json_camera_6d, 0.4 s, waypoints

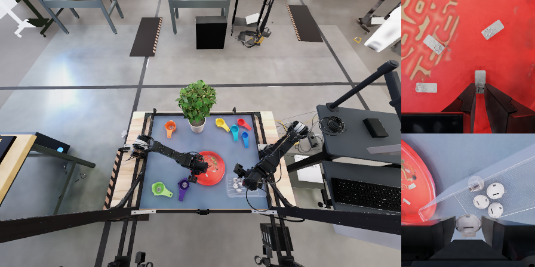R 254 282 876, -33 50 80, 84 55 0, 33. L -12 262 985, 30 46 83, -24 88 -41, 8. Camera 1035, 0 -43 -90
{"right": {"position": [0.254, 0.282, 0.876], "rotation": [0.439, -0.669, 0.599, 0.836, 0.549, 0.002], "gripper": 0.033}, "left": {"position": [-0.012, 0.262, 0.985], "rotation": [0.924, 0.079, -0.375, -0.240, 0.882, -0.405], "gripper": 0.008}}

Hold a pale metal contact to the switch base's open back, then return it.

{"right": {"position": [0.276, 0.291, 0.881], "rotation": [0.289, -0.807, 0.515, 0.933, 0.357, 0.036], "gripper": 0.000}, "left": {"position": [-0.012, 0.266, 0.993], "rotation": [0.922, 0.088, -0.377, -0.250, 0.879, -0.406], "gripper": 0.000}}
